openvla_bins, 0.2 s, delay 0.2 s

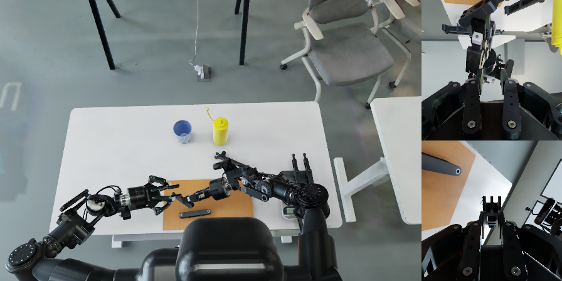R -88 219 1131, -87 33 37, -37 6 -93, 21. L -119 177 1052, 91 -10 40, -26 -89 37, 30. Camera 1272, -1 -41 -91

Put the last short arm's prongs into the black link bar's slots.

128 128 128 129 128 128 26 119 137 142 169 110 175 87
